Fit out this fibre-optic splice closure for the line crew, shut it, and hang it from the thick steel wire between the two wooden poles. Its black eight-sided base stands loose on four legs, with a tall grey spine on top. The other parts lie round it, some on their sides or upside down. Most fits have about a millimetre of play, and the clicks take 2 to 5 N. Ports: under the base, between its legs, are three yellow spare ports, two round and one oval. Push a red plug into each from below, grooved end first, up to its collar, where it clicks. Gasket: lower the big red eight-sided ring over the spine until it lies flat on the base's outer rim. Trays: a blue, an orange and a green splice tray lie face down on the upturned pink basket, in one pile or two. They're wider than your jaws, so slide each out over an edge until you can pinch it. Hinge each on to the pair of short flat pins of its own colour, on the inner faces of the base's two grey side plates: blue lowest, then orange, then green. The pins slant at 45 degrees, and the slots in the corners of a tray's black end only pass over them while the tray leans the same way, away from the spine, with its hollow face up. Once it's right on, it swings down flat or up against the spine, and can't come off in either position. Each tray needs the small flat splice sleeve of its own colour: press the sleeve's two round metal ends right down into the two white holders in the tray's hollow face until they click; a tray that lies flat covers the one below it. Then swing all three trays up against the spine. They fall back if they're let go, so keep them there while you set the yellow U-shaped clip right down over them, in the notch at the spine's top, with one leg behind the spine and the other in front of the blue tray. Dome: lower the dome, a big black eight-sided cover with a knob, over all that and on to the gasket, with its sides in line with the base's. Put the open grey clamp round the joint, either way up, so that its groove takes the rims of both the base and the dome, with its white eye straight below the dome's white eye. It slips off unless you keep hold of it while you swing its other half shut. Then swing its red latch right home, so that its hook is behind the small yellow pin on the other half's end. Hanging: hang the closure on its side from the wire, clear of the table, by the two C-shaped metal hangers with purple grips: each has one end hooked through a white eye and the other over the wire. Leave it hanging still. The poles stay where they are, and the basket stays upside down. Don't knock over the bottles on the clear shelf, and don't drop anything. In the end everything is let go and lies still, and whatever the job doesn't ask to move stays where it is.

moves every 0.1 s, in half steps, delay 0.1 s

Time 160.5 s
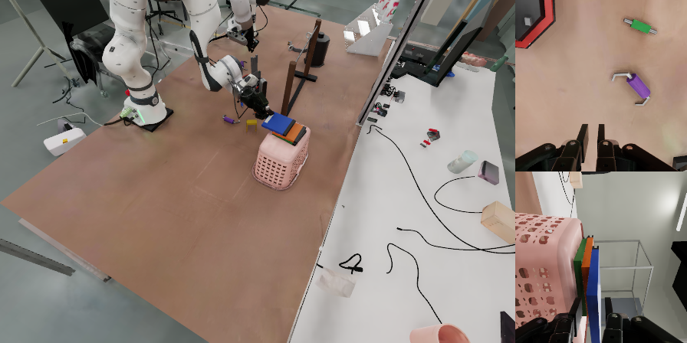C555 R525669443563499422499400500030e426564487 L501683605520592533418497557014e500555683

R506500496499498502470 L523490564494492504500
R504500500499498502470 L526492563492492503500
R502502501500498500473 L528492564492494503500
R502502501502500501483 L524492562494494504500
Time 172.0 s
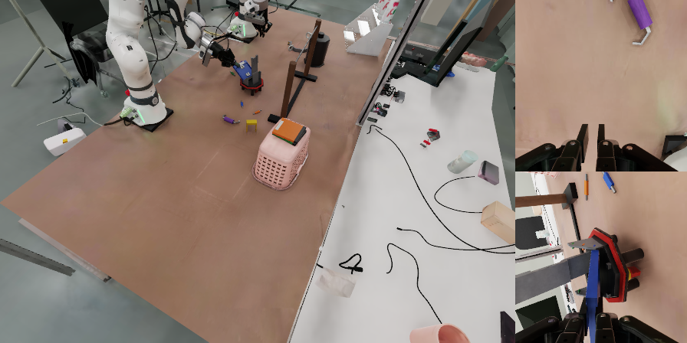C555 R483690569585545472464588533012e409561520 L516677640512596524410500544014e484546720

R497512505491500487490
R498510504492500489490
R499508502491500491490
R496512503486500487490
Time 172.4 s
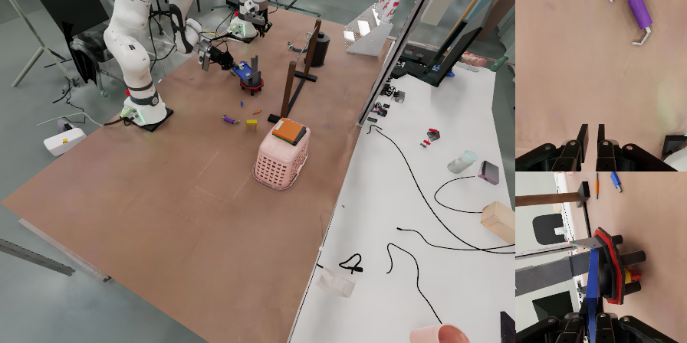C555 R482693570590531468475594523012e413569529 L516677640512596524410500544014e484546720

R497512507489500486490
R500510504488500488490
R501510503488500488490
R498506504492500489490
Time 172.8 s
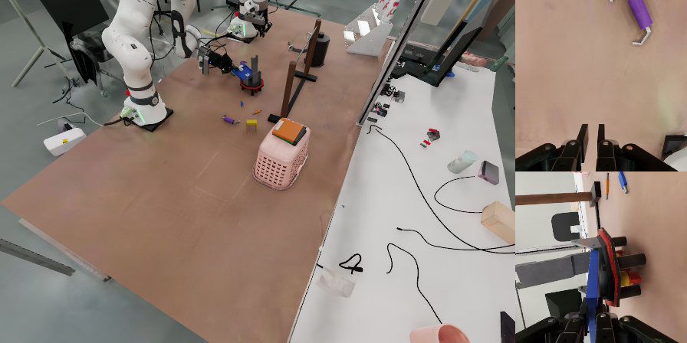C555 R482696570592520466484598514012e415576536 L516677640512596524410500544014e484546720

R499502502497500496514
R500498500500500500506
R502498501501502503506
hold
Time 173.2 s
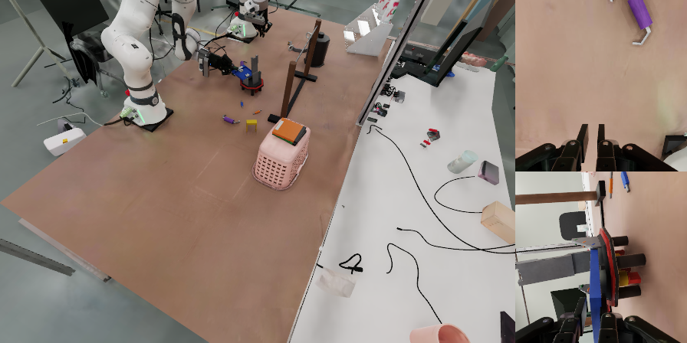C555 R482696570593516466488598512019e415579538 L516677640512596524410500544014e484546720

hold
hold
hold
hold
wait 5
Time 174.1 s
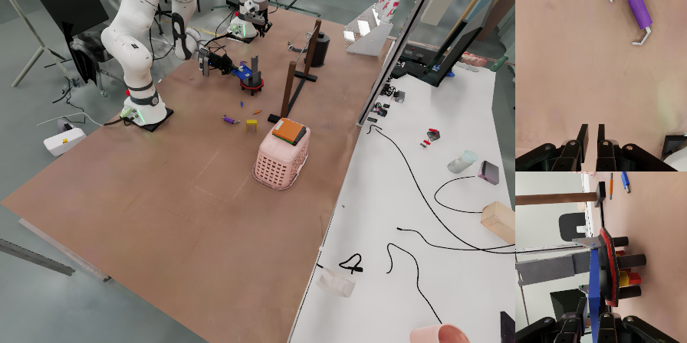C555 R482696571592517465487598512018e415579538 L516677640512596524410500544014e484546720

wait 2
R477496507
R455492516
R435486516504502497500
R435486512506506496500
R450496483514518498512
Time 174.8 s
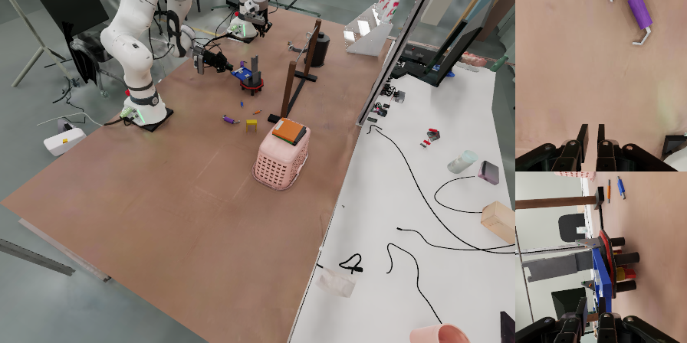C555 R472695573592517464487598514018e412578539 L516677640512596524410500544014e484546720

R467502462521526499512
R475506453525530498510
R473506454525528498500
R469506457525528498500
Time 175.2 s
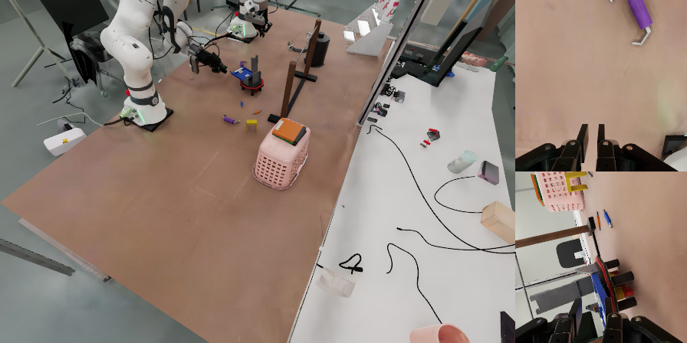C555 R465695566584523451493595531030e411577539 L516677640512596524410500544014e484546720

R469504457525528498500
R470506455525528498500
R470504455525528498500
R470506455525528498500
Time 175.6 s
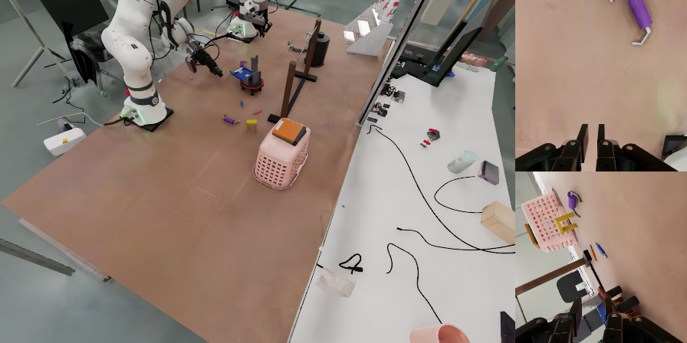C555 R458696557573532440502587549030e411573535 L516677640512596524410500544014e484546720

R472504456525528498500
R476506458525526498500
R477506459525526498500
R481506460525528498500
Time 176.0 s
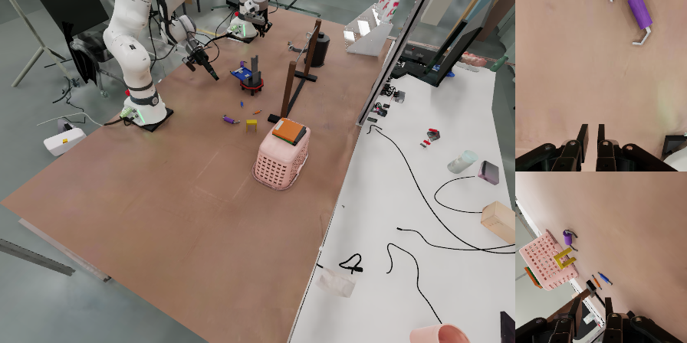C555 R453697548560543433515577562030e410568529 L516677640512596524410500544014e484546720

R483506461525528498500
R488506464524528500500
R492506465525528498500
R499504469525528498500
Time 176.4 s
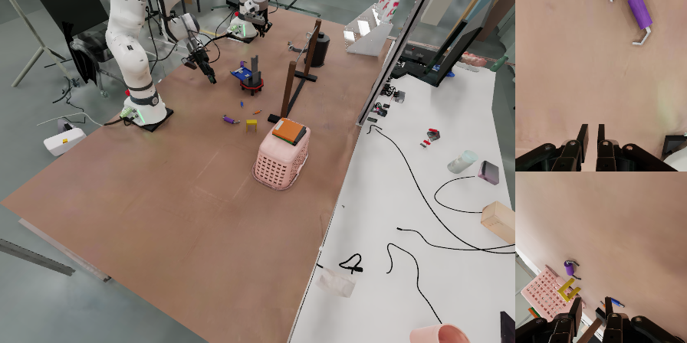C555 R450698540546555430530564570030e408562521 L516677640512596524410500544014e484546720

R501506470525528498500
R505506469527528499500
R509506471527526499500
R515506474525526498500
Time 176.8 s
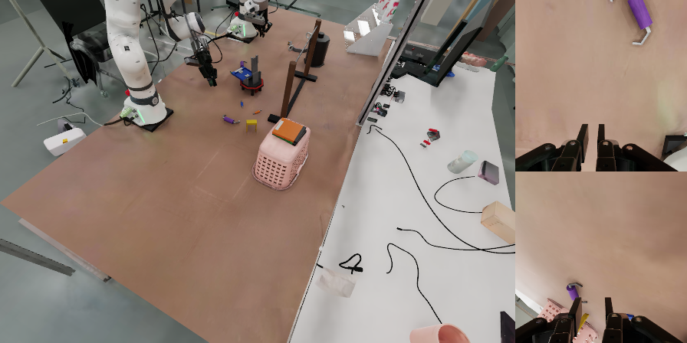C555 R451699534533567434546550573030e405557513 L516677640512596524410500544014e484546720

R515508476525528498500
R522508482525528498500
R525506479525528498500
R529506480524528500500
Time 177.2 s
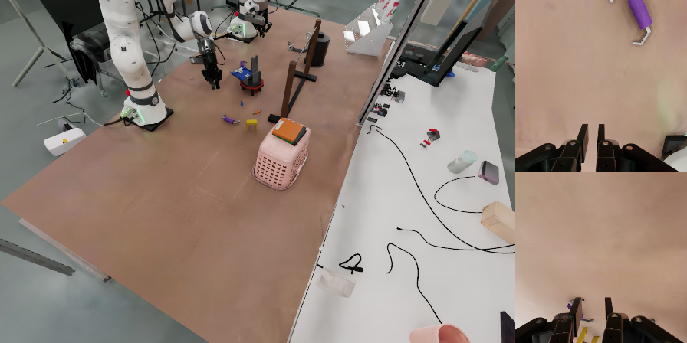C555 R455700529521578442561536570030e402553506 L516677640512596524410500544014e484546720

R532506484524528500500
R539506487525526498500
R541506488525526498500
R543506489527526499500
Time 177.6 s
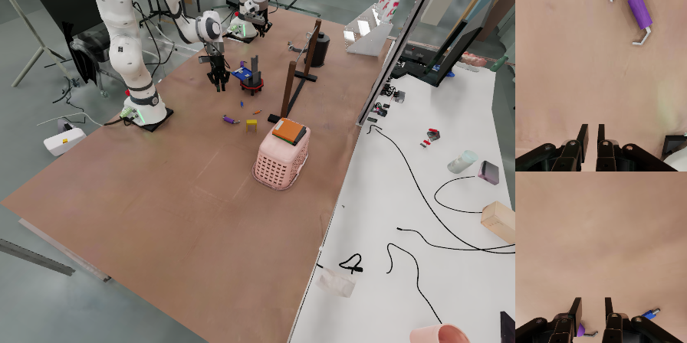C555 R462701526511588454576523561030e402552501 L516677640512596524410500544014e484546720

R547504489526528501500
R550504492525528498500
R549506494524526500500
R549510494525526498500
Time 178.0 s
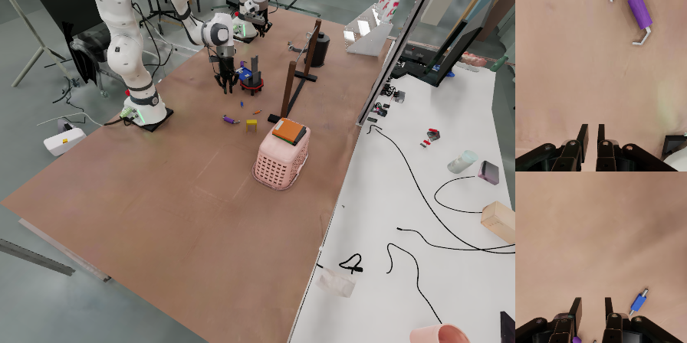C555 R472702524504595469587512547030e404552497 L516677640512596524410500544014e484546720

R551508491526528501500
R545506493524524500500
R537506497520520500500
R529506498516516499500
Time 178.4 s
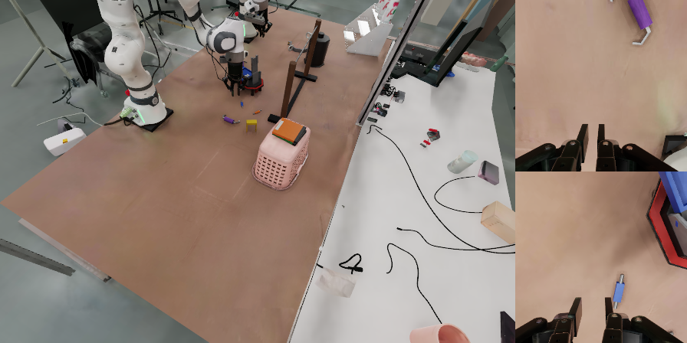C555 R482703522501599486595504531030e408553494 L516677640512596524410500544014e484546720

R515504500509508500500
R514504498506506501500
R513504500506508501500
R518504500509510500500
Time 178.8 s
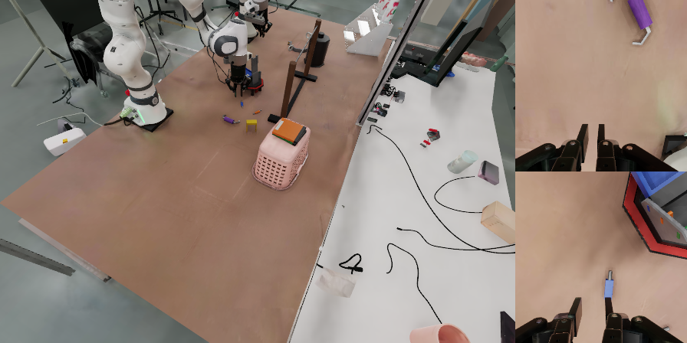C555 R486703521500600493597501524030e410554492 L516677640512596524410500544014e484546720

R517504497509508500500
R515504500508508502500
R515504500508508502500
R513504501506506501500
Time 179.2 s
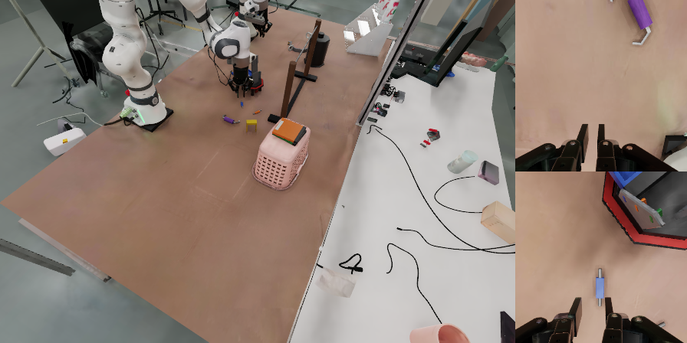C555 R489704521500600499598500517030e412555491 L516677640512596524410500544014e484546720

R506502501
hold
hold
hold
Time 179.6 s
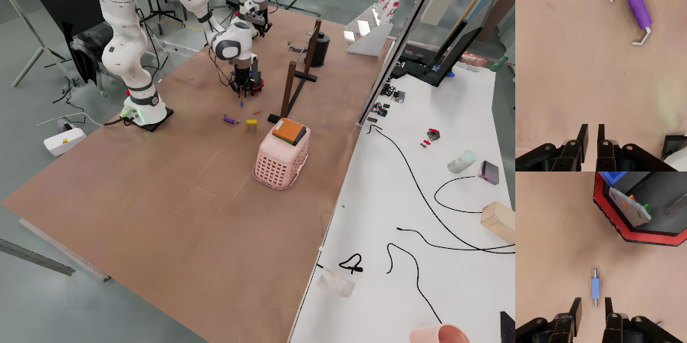C555 R490704521500600500599500516030e413555491 L516677640512596524410500544014e484546720

hold
R499526502
R498548504
R501556503
R504542500
R504524500
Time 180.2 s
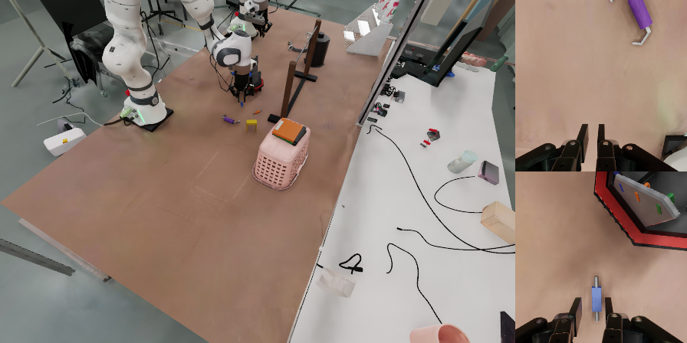C555 R490712521500600501599500516030e419559491 L516677640512596524410500544014e484546720

R502522501
R502518501
R503512499
R503506499
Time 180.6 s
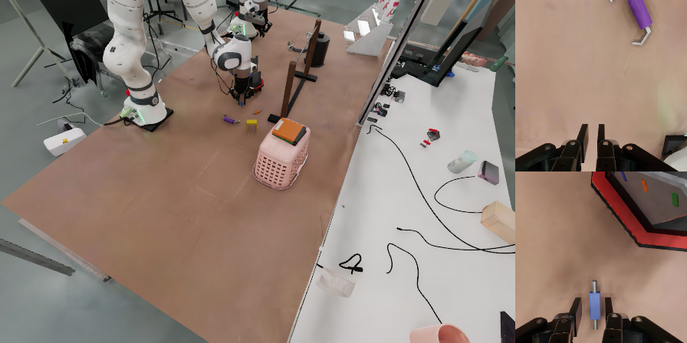C555 R490716521500600501599500516030e423561491 L516677640512596524410500544014e484546720

R502506501
R503506499498498499470
R501504498498498499470
R501502498500500500472
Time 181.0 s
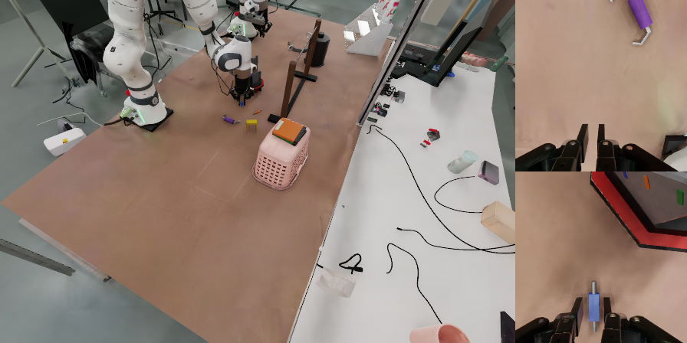C555 R490717521500600501599500516022e423561491 L516677640512596524410500544014e484546720

R500500500500500500483
R500500500500500500489
R500500500500500500489
R500500500500500500489
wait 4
R498472504
R495444506500498500490
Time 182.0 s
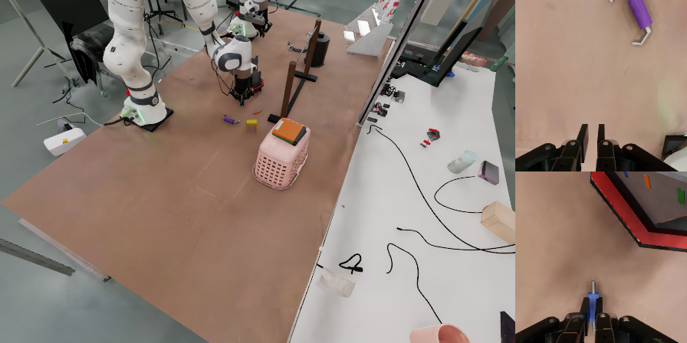C555 R490717521500600501599500516011e422561491 L516677640512596524410500544014e484546720

R476416524498488499490
R458414542497480501490
R450420560499476502490
R458420562499474502490
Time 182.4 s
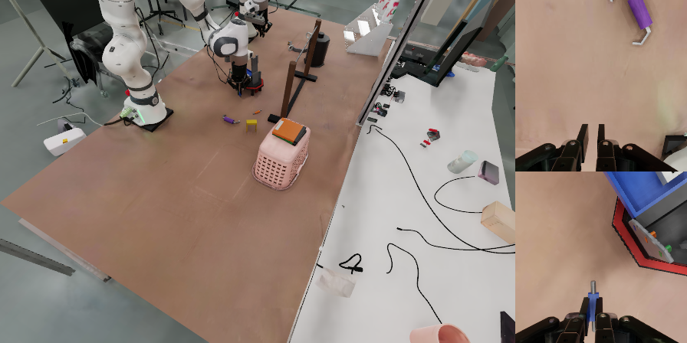C555 R485701528501600499596499527011e409554492 L516677640512596524410500544014e484546720

R470428570499470502490
R474434580499468502490
R496460580501472503490
R514480569501474503490
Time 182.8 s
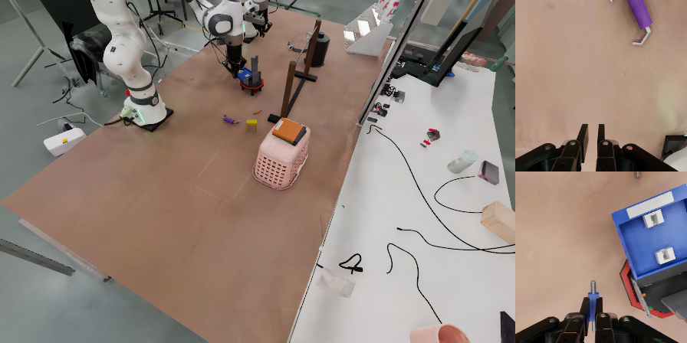C555 R479687544501600499588500548011e398550496 L516677640512596524410500544014e484546720

R525496560502476501490
R530504563502478501490
R530504558502478501490
R530510549501482503490
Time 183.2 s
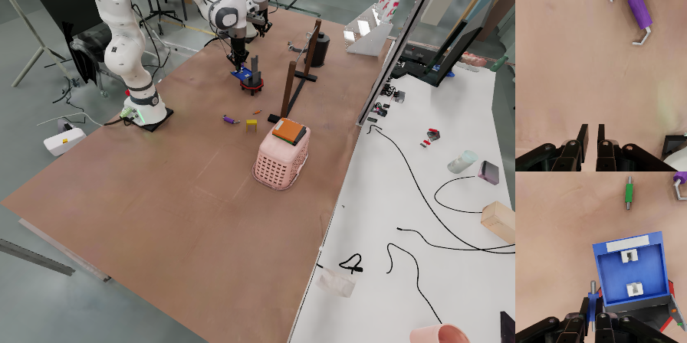C555 R484686557501600500578499562011e404552498 L516677640512596524410500544014e484546720

R525510536499486502490
R517512525500490500490
R510514520500494500490
R511518514500494500490
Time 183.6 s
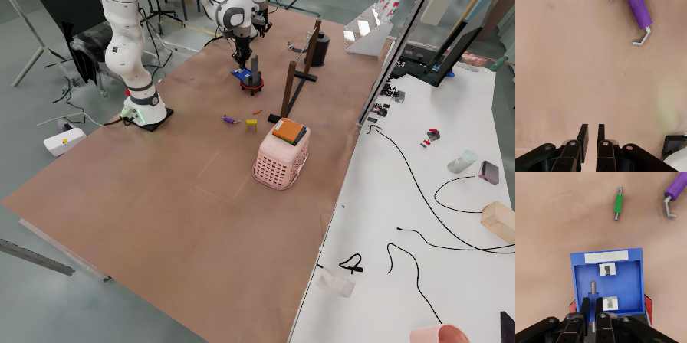C555 R488688564500600501572500569011e412556499 L516677640512596524410500544014e484546720

R512516512
R507510512500496500490
R507508510
R507508510500496500490
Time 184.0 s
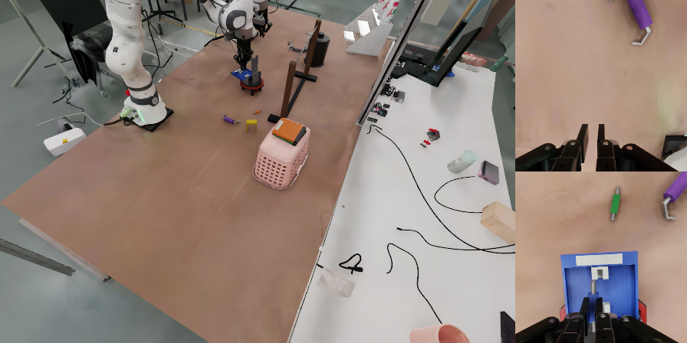C555 R490691566499600501570500571011e416558500 L516677640512596524410500544014e484546720

R507510510
R506510507500496500490
R504504506
hold
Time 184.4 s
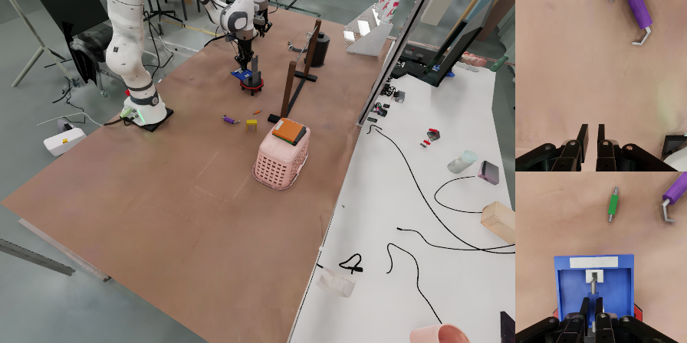C555 R491693568499600501568500573011e419560500 L516677640512596524410500544014e484546720

hold
hold
hold
R498514499
R496524500498498499490
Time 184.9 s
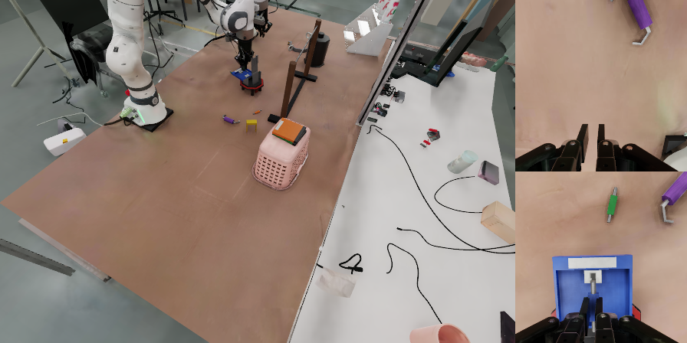C555 R491693568499600501568500573011e419560501 L516677640512596524410500544014e484546720

R496524500
R499518502
R500512500
R499512502
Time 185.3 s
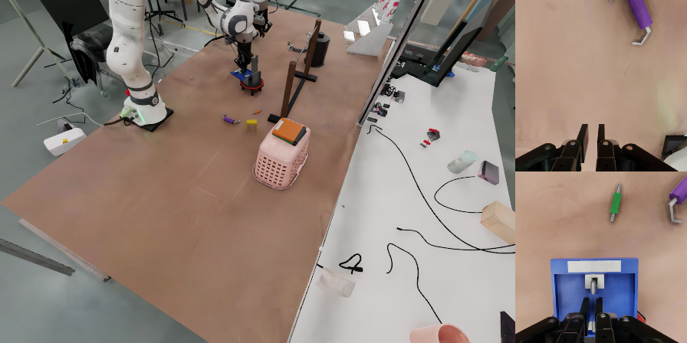C555 R491697568499600500567500574012e421561501 L516677640512596524410500544014e484546720

R499514502
R500514500
R500516500
R500518500
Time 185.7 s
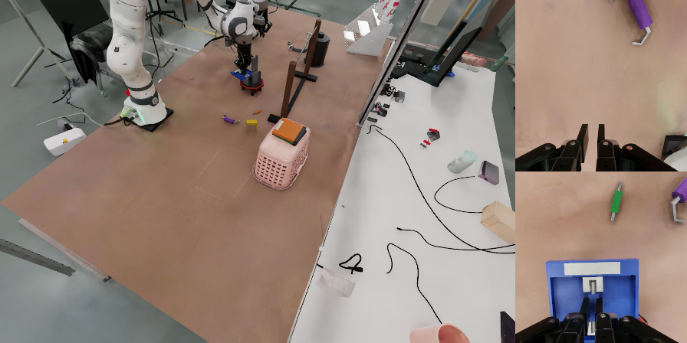C555 R491699568499600500567500574012e422562502 L516677640512596524410500544014e484546720

R500510500
R500510500
R500510500
R501510498
R501510498
R500510500
R500510500
R500510500
R501510498
R501510498
R500510500
R500510500
R500510500
R501506498
R501502498
R501502498500500500514
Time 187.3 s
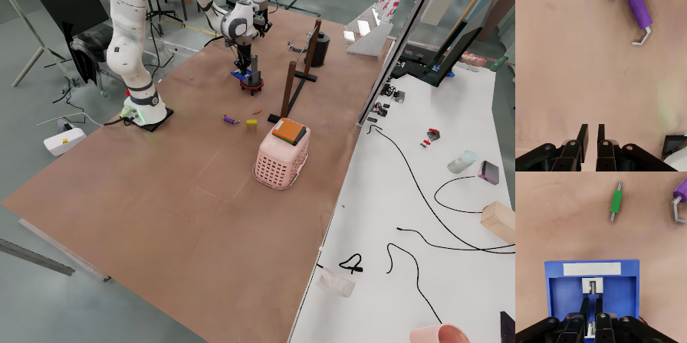C555 R490700568500600500567500574012e422563502 L516677640512596524410500544014e484546720

R501502498500500500507
R500502500500500500507
hold
hold
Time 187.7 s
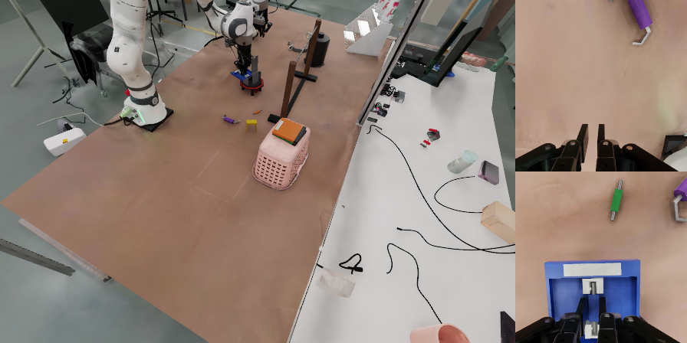C555 R491700568500600500567500574018e422562502 L516677640512596524410500544014e484546720

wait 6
R501472498
R501444498
R499416488497514501538
R493412481493528501538
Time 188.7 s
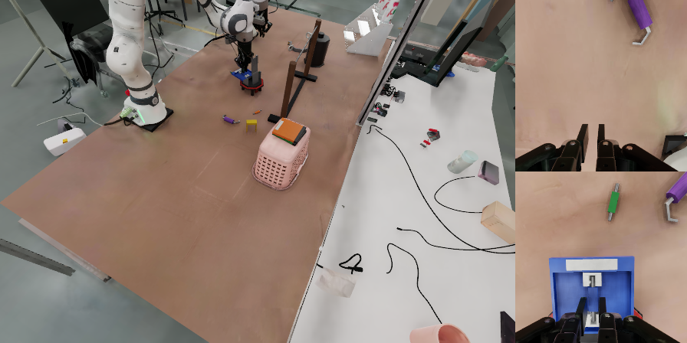C555 R491693568500600500569500572020e419560501 L516677640512596524410500544014e484546720

R495422478491534500535
R495428478491536500525
R498430477490536502515
R498428477490536502506
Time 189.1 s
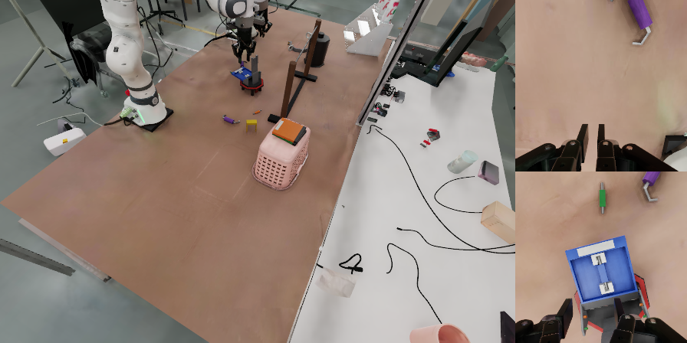C555 R491677563500600494585503553053e409555500 L516677640512596524410500544014e484546720

R498430475491536500500
R498436471491536500500
R501444465493536501500
R506448463495536502500
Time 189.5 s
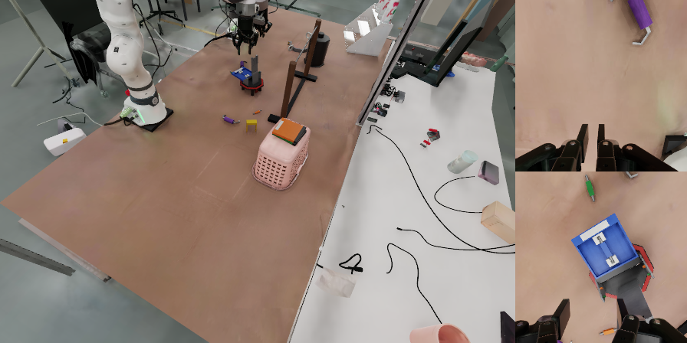C555 R492664557498599488596506527056e403552499 L516677640512596524410500544014e484546720

R510456456496536500500
R509460451496536500500
R511468448496536498500
R515472445498536499500
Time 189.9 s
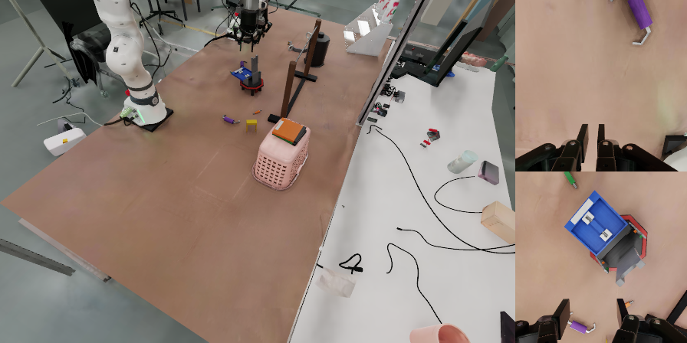C555 R494655547495599485600505500056e401551497 L516677640512596524410500544014e484546720

R519478440498536499500
R521482437498536499500
R510488465500520500500
R510492465501520498500
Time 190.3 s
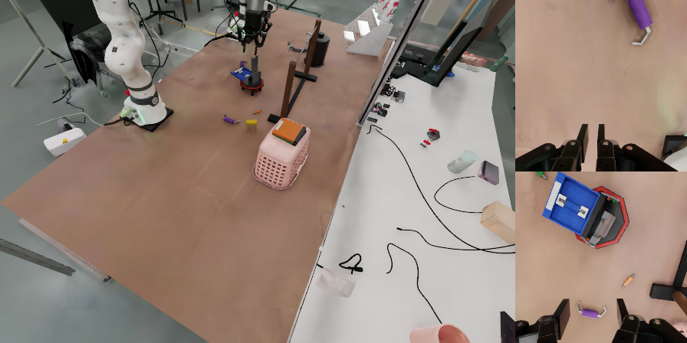C555 R499652535492599485597504475056e401551495 L516677640512596524410500544014e484546720

R514492456501528498500
R516494452501522498500
R515498454503522499500
R516498457501526498500
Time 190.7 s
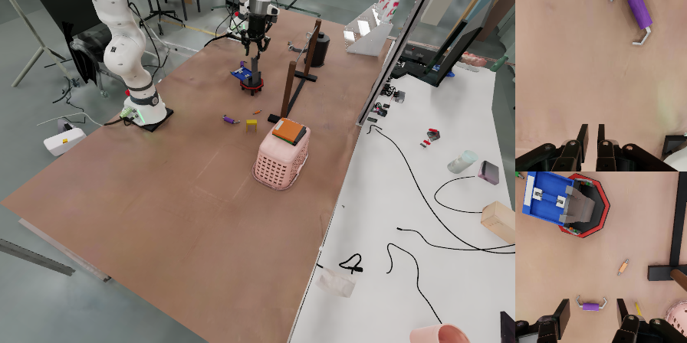C555 R503651525491599486591502459056e401550493 L516677640512596524410500544014e484546720

R518498453501522498500
R521500450501522498500
R521504455502526496500
R520502452502522496500
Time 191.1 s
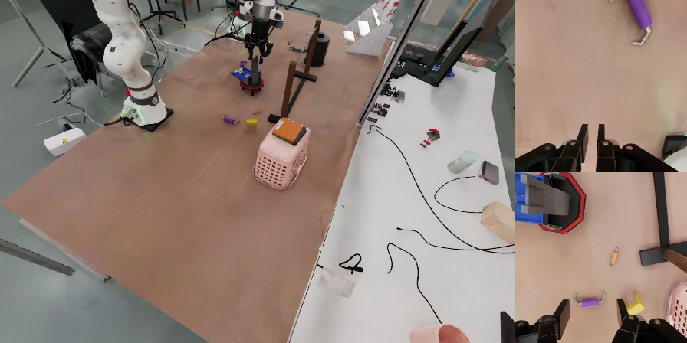C555 R506651515491599487582500443056e402551491 L516677640512596524410500544014e484546720

R522502448504522497500
R521502450504528497500
R522502453503524499500
R523504451501522498500
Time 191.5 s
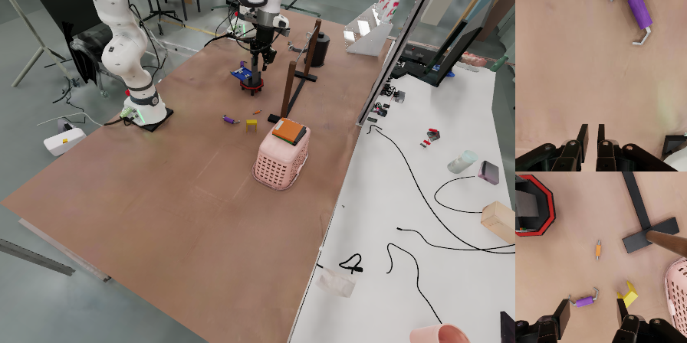C555 R511652503491599490569499428056e404551489 L516677640512596524410500544014e484546720

R524502454502526496500
R520498452502522496500
R521502446504522497500
R525502452502526496500
